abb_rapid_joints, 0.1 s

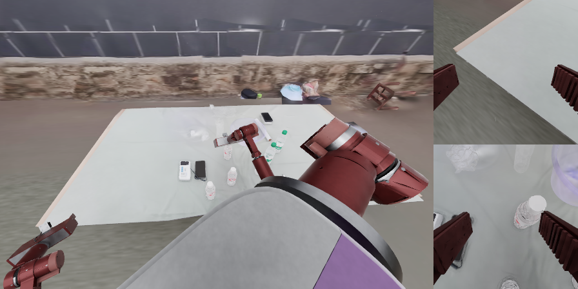R joints 101 -79 -76 -105 2 83 11, 503 -486 240, 54 -24 -80, -40 -92 0, 65. L joints 74 89 -78 -82 9 45 -16, 640 412 190, 80 1 -60, 0 -100 -1, 92. Base. Head -40 48. Camera 46 -39 927, 51 -43 -74, -64 -77 0
T_ROB_R: MoveAbsJ [101.1,-79.0,-76.0,-105.1,1.8,82.6,10.6], vmax, fine, tool0;
T_ROB_R: g_MoveTo 65.5;
T_ROB_L: MoveAbsJ [74.3,88.6,-78.3,-81.6,9.0,45.2,-16.3], vmax, fine, tool0;
T_ROB_L: g_MoveTo 92.0;
Set_base [0.0,0.0,0.0];
Set_head [-39.9,47.9];

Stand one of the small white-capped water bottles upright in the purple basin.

T_ROB_R: MoveAbsJ [99.1,-78.8,-74.2,-107.3,2.1,84.7,11.0], vmax, fine, tool0;
T_ROB_R: g_MoveTo 64.4;
Set_base [-0.1,0.0,0.0];
